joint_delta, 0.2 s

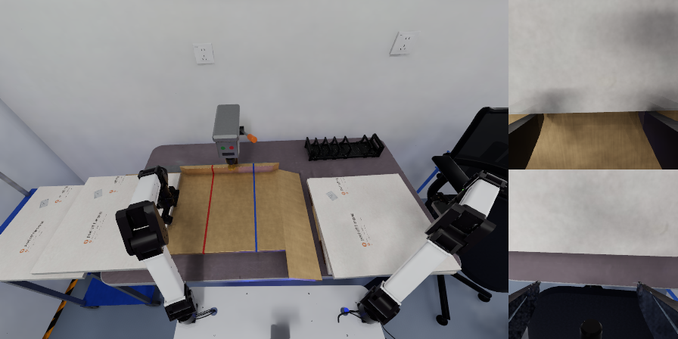R joints -51 133 126 -80 2 -145, 287 -665 81, -2 -5 -100, 100 7 -2, 88. L joints 19 109 88 -68 -3 -73, 340 421 76, -2 4 -100, 100 4 -2, 87. Camera -119 55 863, 67 2 -75, 0 -100 -3

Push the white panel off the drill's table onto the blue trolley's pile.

R500500500500500500501 L549516523521430544501
